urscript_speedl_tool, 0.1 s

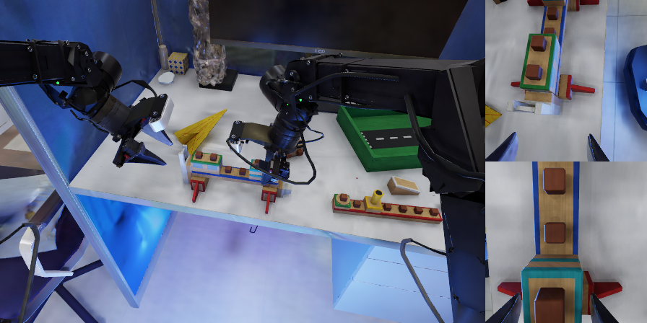R 64 473 444, -25 97 3, 17 1 99, 53. L -151 423 451, 65 76 3, -9 12 -99, 52. Camera 536, 2 71 71, 100 -3 0

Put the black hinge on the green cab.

speedl(in_tool([0.000, 0.000, 0.000, 0.00, 0.00, 0.00]), a=5) # right
rq_move(99) # right
speedl(in_tool([0.000, 0.000, 0.000, 0.00, 0.00, 0.00]), a=5) # left
rq_move(102) # left
